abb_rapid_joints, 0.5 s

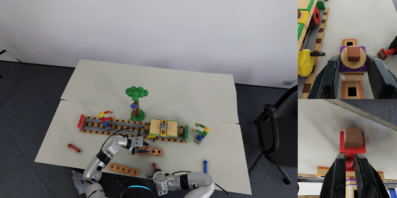R joints -76 -57 94 -44 -65 -4 66, 208 -61 14, 46 18 -87, -36 93 0, 9. L joints -60 42 -41 14 -31 19 -58, 307 -3 82, 1 -87 -50, -100 -1 -1, 31. Camera 49 -21 1073, 49 3 -87, 9 -100 1
T_ROB_R: MoveAbsJ [-76.0,-57.3,93.8,-43.9,-65.1,-3.5,65.6], vmax, fine, tool0;
T_ROB_R: g_MoveTo 9.3;
T_ROB_L: MoveAbsJ [-59.8,42.2,-40.9,13.5,-30.9,19.1,-57.9], vmax, fine, tool0;
T_ROB_L: g_MoveTo 30.9;

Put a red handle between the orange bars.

T_ROB_R: g_MoveTo 0.0;
T_ROB_L: MoveAbsJ [-59.0,41.7,-41.9,15.3,-30.2,18.2,-57.8], vmax, fine, tool0;
T_ROB_L: g_MoveTo 0.0;
